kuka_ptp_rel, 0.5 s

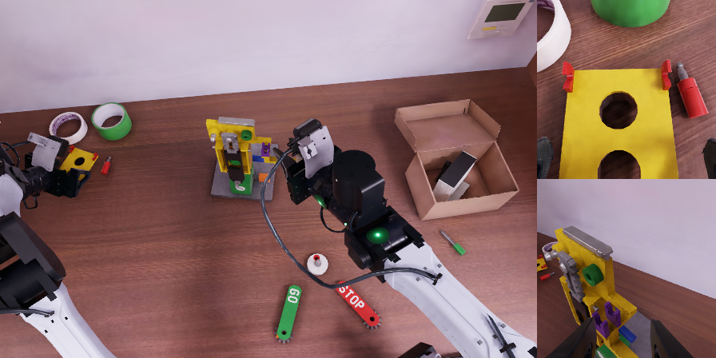R joints 24 72 53 6 -6 -2, 380 -54 304, 83 50 -24, 52 -86 0, 34. L joints 30 143 114 -34 37 49, 539 456 44, 63 -33 -71, -46 -89 1, 90. Camera -1 1 919, 47 -3 -88, -9 -100 -2

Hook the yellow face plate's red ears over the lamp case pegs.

R: GRIP(34.0)
L: PTP_REL {A1 -1.14, A2 2.73, A3 2.34, A4 1.00, A5 -0.74, A6 -1.31}
L: GRIP(90.6)
